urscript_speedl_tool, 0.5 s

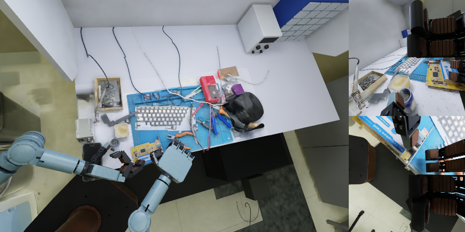R 122 718 22, -21 98 -6, -86 -21 -47, 33, tips -73 -75 107, -76 -115 113, -55 -131 112, -14 -82 62, 5 -92 53. L -59 680 25, 24 30 92, 96 7 -28, 119, tips -79 56 118, -106 188 105, -82 202 100, -12 83 62, 8 92 53. Camera 750, 21 95 24, 98 -22 0

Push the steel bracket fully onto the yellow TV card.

speedl(in_tool([-0.017, 0.007, 0.006, -0.17, -0.01, 0.06]), a=5) # right
rq_move(192) # right
set_thumb([0.000, 0.000, 0.000]) # right
set_index([0.000, 0.000, 0.000]) # right
set_middle([0.000, 0.000, 0.000]) # right
set_ring([0.000, 0.000, 0.000]) # right
set_little([0.000, 0.000, 0.000]) # right
speedl(in_tool([0.000, 0.000, 0.000, 0.00, 0.00, 0.00]), a=5) # left
rq_move(44) # left
set_thumb([0.000, 0.000, 0.000]) # left
set_index([0.000, 0.000, 0.000]) # left
set_middle([0.000, 0.000, 0.000]) # left
set_ring([0.000, 0.000, 0.000]) # left
set_little([0.000, 0.000, 0.000]) # left
